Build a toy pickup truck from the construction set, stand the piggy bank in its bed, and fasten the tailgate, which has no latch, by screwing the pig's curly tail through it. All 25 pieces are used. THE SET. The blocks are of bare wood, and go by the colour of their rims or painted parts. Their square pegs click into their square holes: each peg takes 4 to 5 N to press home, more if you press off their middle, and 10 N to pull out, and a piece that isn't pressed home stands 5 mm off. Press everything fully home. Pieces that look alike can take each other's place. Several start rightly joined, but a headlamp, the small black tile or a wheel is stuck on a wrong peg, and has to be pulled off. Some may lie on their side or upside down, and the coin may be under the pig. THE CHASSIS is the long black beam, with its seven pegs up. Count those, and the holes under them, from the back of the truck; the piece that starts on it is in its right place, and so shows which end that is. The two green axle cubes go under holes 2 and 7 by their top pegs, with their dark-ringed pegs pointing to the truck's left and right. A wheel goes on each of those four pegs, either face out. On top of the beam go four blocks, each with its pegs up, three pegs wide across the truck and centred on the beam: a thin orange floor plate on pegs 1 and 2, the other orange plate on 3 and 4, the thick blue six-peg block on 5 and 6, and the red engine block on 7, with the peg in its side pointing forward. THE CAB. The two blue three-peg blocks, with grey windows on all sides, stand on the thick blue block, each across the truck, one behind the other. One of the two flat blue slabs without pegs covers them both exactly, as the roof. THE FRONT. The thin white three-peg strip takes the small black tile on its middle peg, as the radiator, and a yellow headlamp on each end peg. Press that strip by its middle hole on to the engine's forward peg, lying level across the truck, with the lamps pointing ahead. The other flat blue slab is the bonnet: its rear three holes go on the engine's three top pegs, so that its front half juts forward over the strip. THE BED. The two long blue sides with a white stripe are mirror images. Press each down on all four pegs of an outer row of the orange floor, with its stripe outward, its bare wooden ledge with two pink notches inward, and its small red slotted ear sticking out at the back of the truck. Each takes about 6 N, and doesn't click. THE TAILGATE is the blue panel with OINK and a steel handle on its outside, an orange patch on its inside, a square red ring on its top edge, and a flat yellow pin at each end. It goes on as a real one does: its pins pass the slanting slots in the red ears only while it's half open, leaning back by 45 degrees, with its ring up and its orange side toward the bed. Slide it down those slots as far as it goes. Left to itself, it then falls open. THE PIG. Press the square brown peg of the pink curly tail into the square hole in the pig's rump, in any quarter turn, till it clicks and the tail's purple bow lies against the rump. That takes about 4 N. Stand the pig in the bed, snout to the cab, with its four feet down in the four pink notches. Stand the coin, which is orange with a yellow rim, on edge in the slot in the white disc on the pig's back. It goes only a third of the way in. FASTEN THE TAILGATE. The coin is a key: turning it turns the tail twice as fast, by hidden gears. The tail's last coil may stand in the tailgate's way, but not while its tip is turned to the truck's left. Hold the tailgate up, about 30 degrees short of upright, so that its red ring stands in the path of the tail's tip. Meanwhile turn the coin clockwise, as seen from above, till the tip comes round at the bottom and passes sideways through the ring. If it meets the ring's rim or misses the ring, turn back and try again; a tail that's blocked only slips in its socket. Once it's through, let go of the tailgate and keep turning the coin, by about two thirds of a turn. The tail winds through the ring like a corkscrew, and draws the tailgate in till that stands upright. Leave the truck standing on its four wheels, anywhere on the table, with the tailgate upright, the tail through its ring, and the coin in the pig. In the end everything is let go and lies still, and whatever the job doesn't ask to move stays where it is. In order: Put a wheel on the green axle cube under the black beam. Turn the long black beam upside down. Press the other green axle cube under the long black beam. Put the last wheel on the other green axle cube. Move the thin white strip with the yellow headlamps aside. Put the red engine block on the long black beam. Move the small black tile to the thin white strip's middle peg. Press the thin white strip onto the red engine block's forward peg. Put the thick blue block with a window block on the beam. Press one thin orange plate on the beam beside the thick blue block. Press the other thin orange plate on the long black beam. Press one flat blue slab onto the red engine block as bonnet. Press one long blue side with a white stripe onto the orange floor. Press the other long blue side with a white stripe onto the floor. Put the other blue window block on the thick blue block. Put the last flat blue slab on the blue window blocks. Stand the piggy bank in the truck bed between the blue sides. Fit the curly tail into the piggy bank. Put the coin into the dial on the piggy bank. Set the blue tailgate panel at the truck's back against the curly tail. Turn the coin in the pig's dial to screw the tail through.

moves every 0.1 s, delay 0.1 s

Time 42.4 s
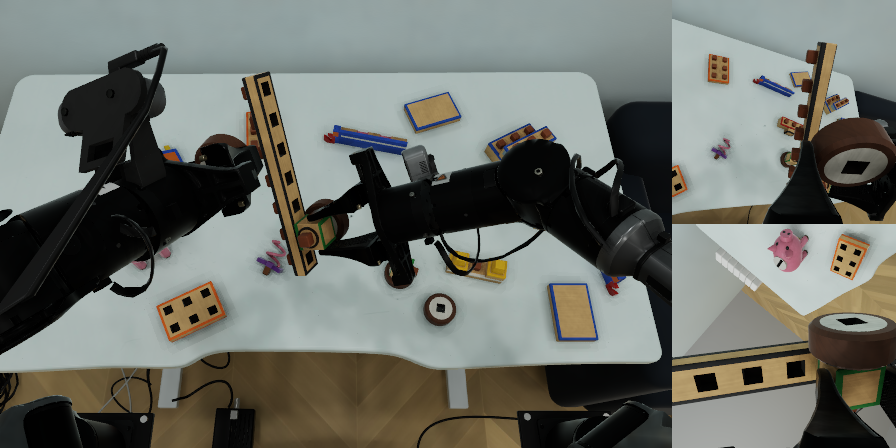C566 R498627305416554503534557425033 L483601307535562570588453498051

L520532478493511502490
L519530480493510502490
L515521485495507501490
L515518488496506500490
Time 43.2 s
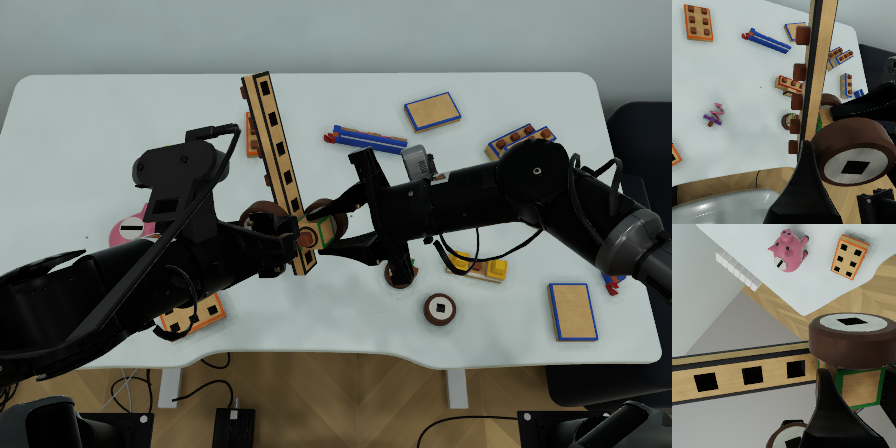C566 R498627305416554504534557425033 L490615299542570558589454492051

L510511493497504500490
L510511494497503500490
L510510494497503501490
L510510494497503501490
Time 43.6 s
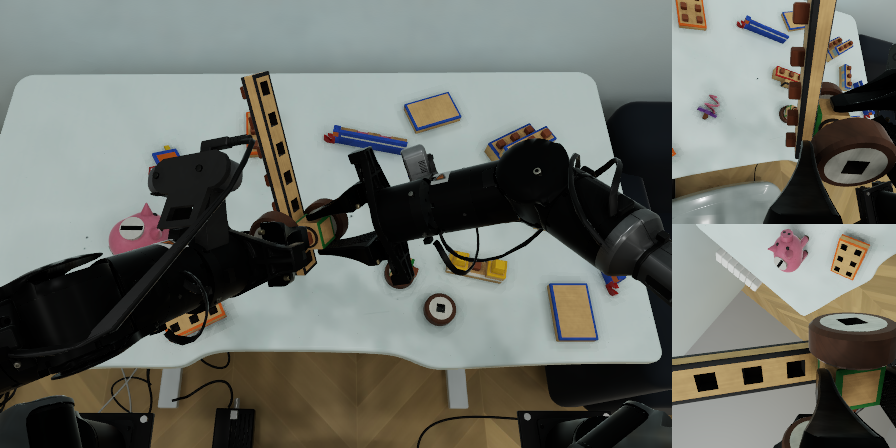C566 R498627305416554504534557425033 L492618298543571556588454491051

L509509494498503500490
L507507495498503500490
L505504496
L504503496
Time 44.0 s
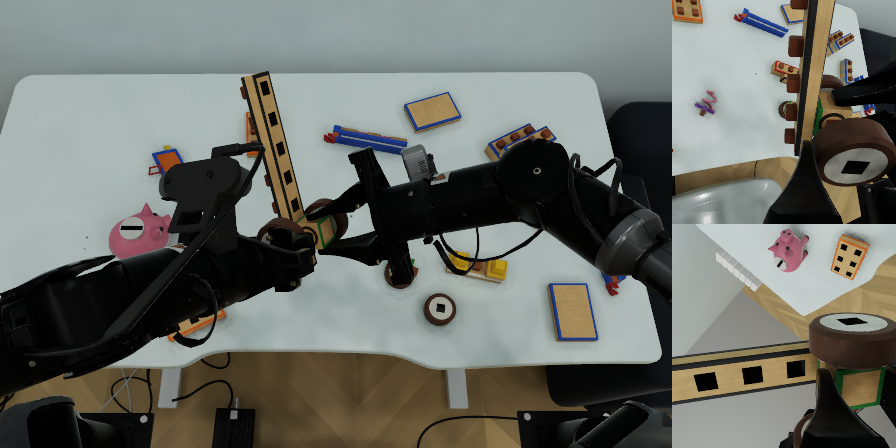C566 R498627305416554504534557425033 L493619297543572554588454490051

L504503497
L504502498
L504502498
L503502498
L503502498
L503502498
L504502498
L504502498
L503502498
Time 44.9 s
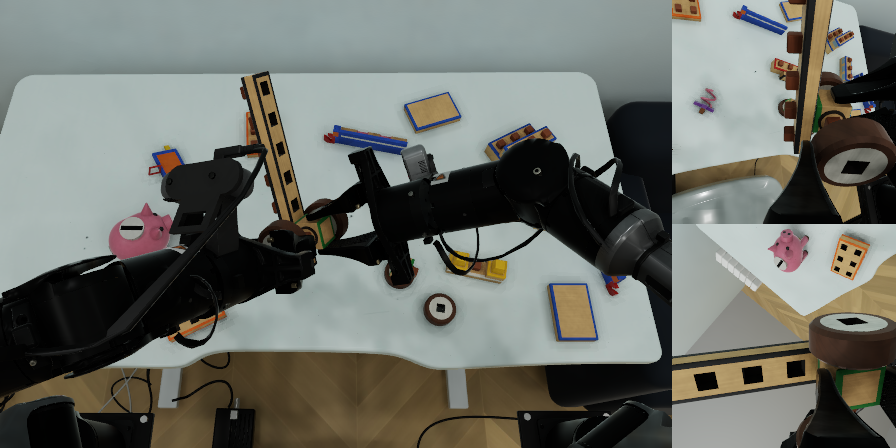C566 R498627305416554504534557425033 L493620297543572554588454490051

L503501498
L503501498
L503501498
L503501498
L503501498
L503501499
L502500499
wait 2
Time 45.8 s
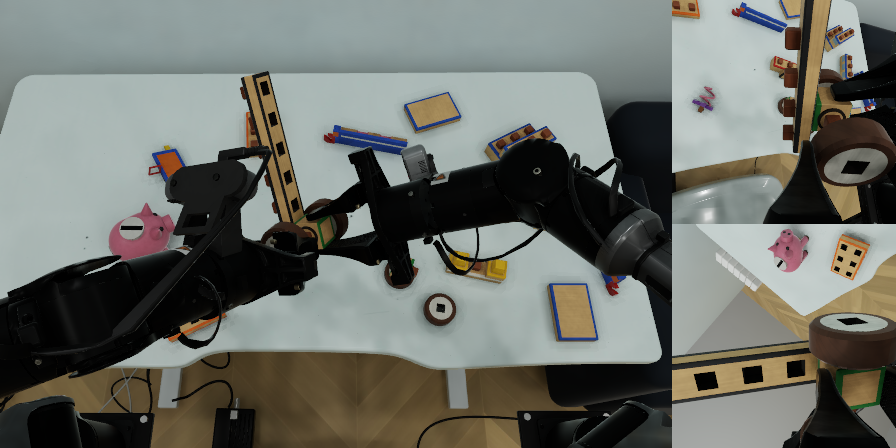C566 R498627305416554504534557425033 L494620296544573553588454490051

hold
L502502498497499498490
L503505497493497496490
L504506500494497496490
L504507503496498498490
L503507507
L502507508
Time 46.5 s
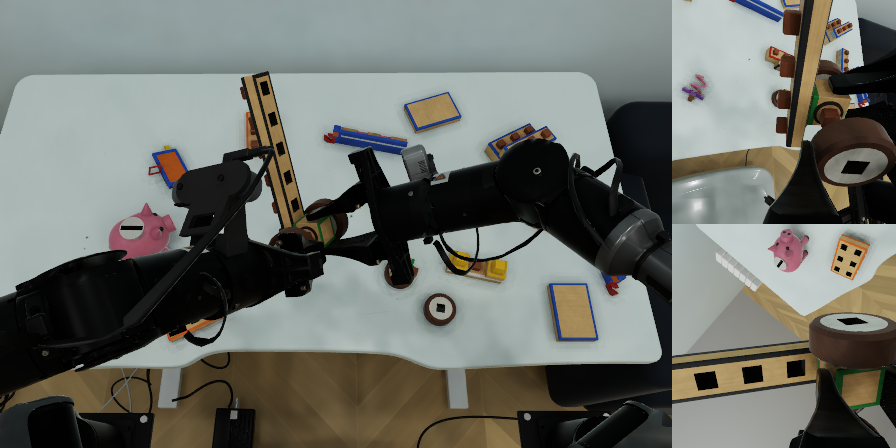C566 R498627305416554504534557425033 L496621296546574550587451494051

L502507508
L502507507
L501506505
L500504503
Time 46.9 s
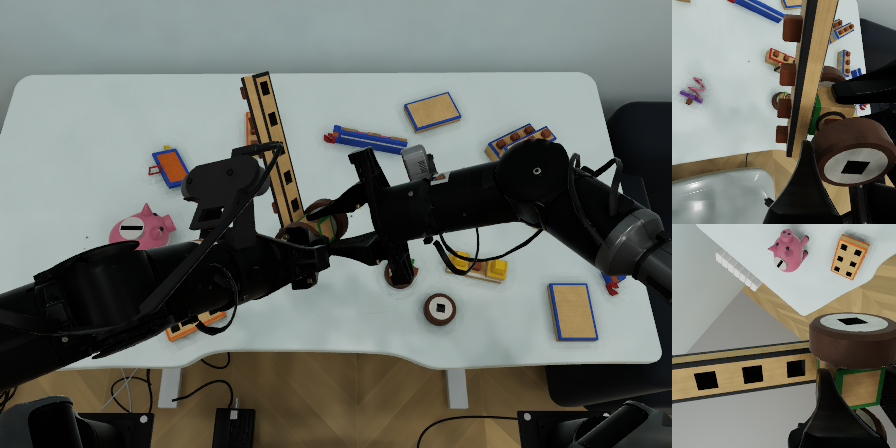C566 R498627305416554504534557425033 L497623298546574550587451494051

L498503502
L498502502
L498502502
L498502502
L498501502
L498501502
L498502502
L498502502
L498502502
L498502501
L498502501
L498501501
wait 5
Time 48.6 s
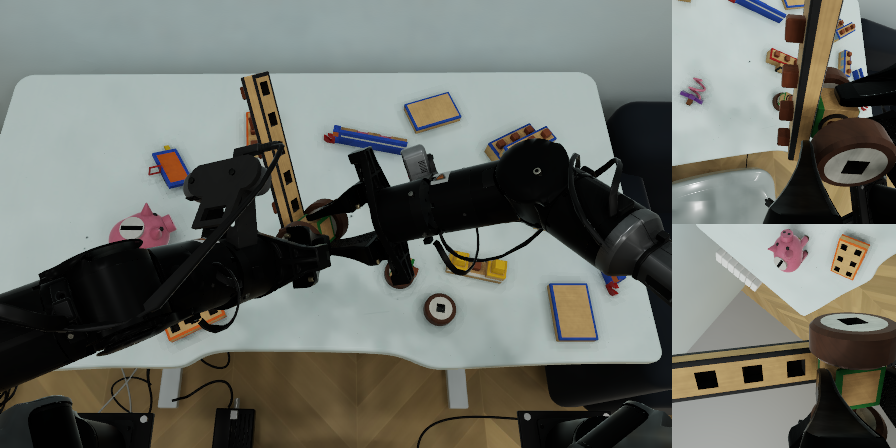C566 R498627305416554504534557425033 L497624298545574550587451495051

hold
hold
hold
L499501501499499500490
L497502502497499500490
L498502501
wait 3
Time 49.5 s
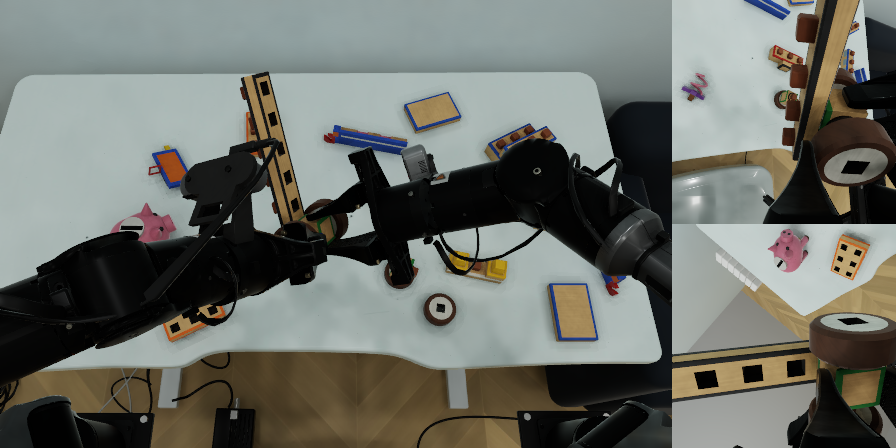C566 R498627305416554504534557425033 L496624299545575548587450496051

hold
L500501502
L501501503
L502502503
L503501503
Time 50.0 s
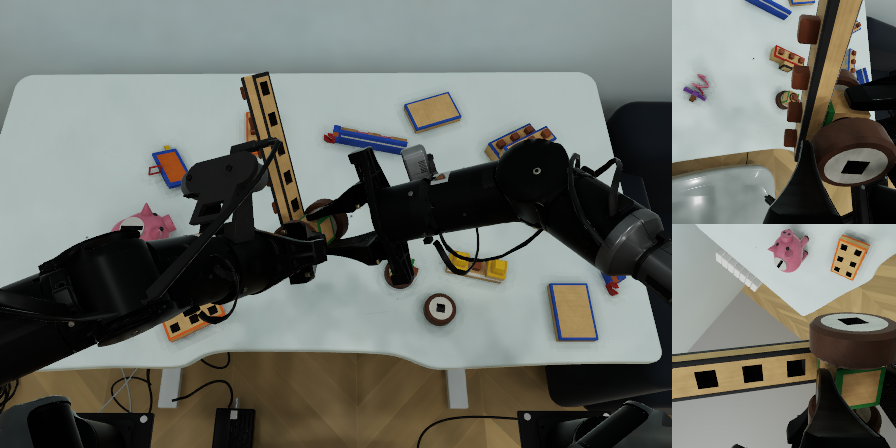C566 R498627305416554504534557425033 L496625299544576548587451496051

L503500503
L503500503
L503499502
L502499502
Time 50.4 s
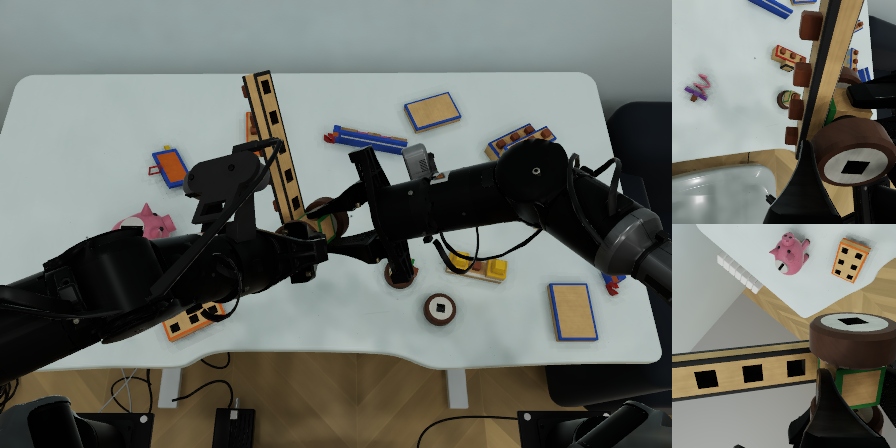C566 R498627306416555505533557425033 L496625299544576548587452496051

L502499502
L503499502
L503499502
L502499502
L502498502
L503498502
L502499502
L502499502
L503499502
L503498502
L502498502
L502499502
L503499502
L503498502
L502499502
L502499502
L503499502
L503499502
L502499502
L502499502
L502499502
L501496500
L500494497501501499490
L500494498
L500495498
L500495499
L500496499
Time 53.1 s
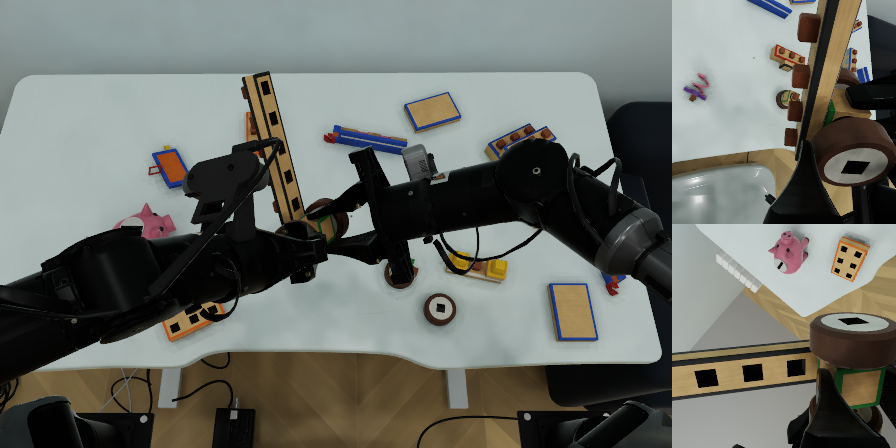C566 R498627306416554504533557425033 L496625299545576548587451496051

L500496499
L500496499
L500496499
L500496499
L500496499
L499497499
R501501502 L499498499
R501502503 L499498500
R501502503
R501502503
R502502502
R502502503
R501502502
R501502502
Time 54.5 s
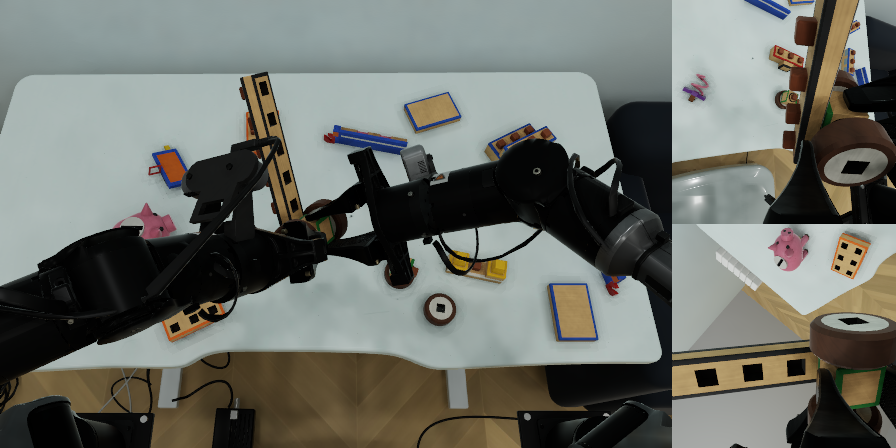C566 R498627305416554503533557425032 L496624299545576548587451496051

R501502502
R502502502
R502502503
R501502502
R501502502
R501502502
R501502502
R501502502 L500501501
R501502502 L501502502
R501502502 L501502502499499500490
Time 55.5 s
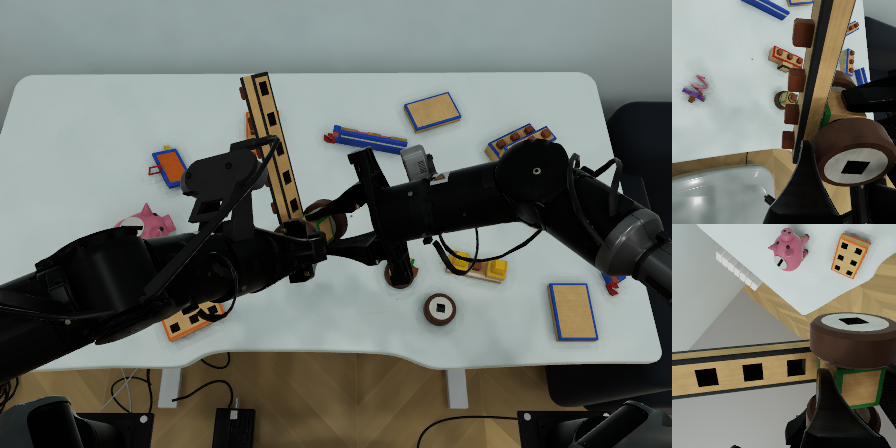C566 R498627305416554503533557425032 L496624299545575548587451495051

R501501502 L502503503
R501501501 L502503502
L502503502
L502503502
L502503502
L502503502
L503503502
L503503502
L502502501
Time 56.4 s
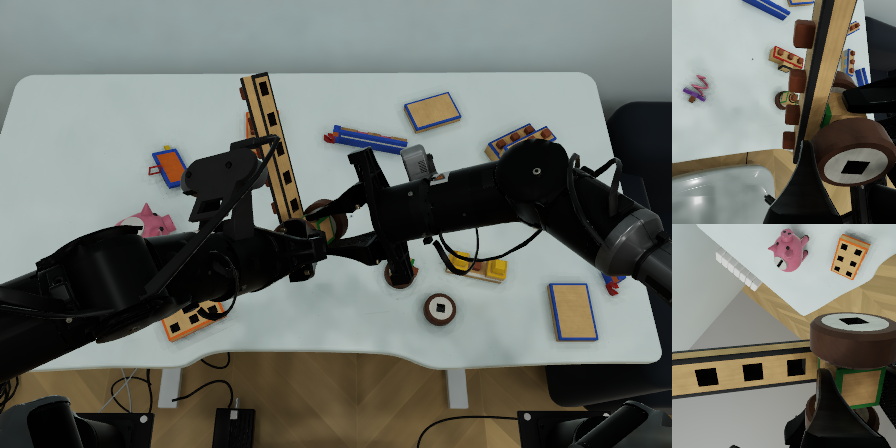C566 R498627305416554504534557425032 L496624299545576548587451496051

L502502501
L502501501
L502501501
L502501501
L502502501
L502502501
L502501501
L502501501
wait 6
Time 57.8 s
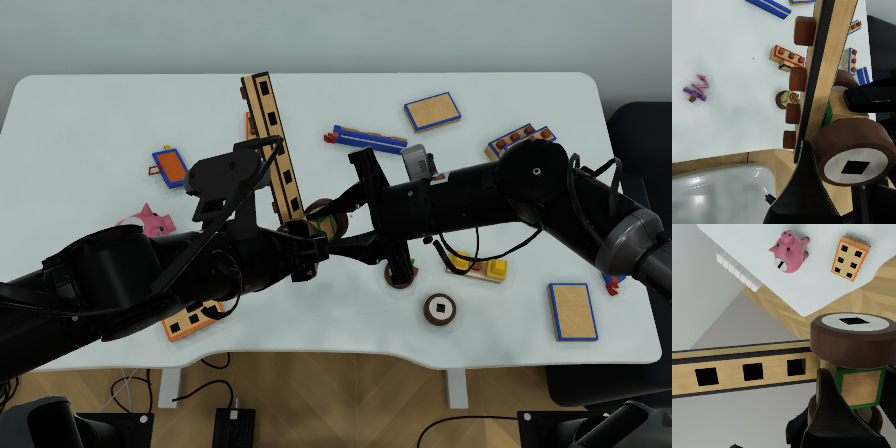C566 R498627305416554504534557425032 L496625299544576547587451496051

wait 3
L501500501
L502501502499500499490
L502501502
hold
hold
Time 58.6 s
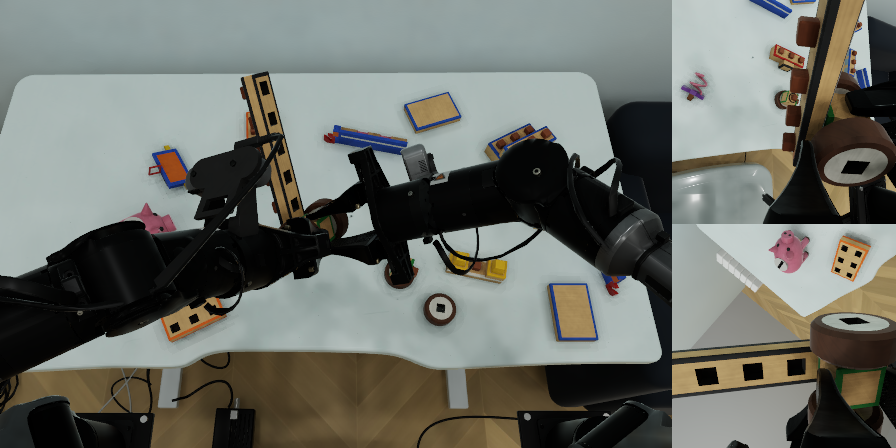C566 R498627305416554504533557425032 L497625300545576547587450498051

hold
hold
R499498498499500501490 L500500500
R498496496499499502490 L500501501
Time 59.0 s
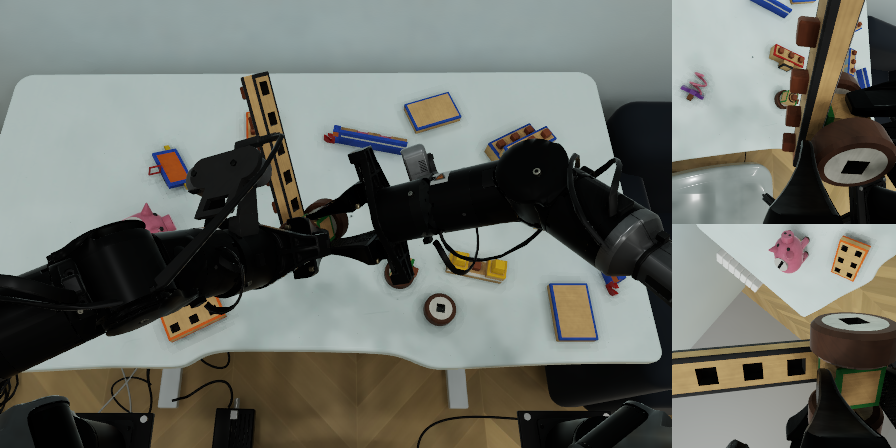C566 R498627305416554504533557425032 L497625300545576547587450498051

R498495494 L500502502501500500490
R497493492498498503490 L500504502
R496492490498497503490 L500505502
R495490488498497504490 L500506503500500501490
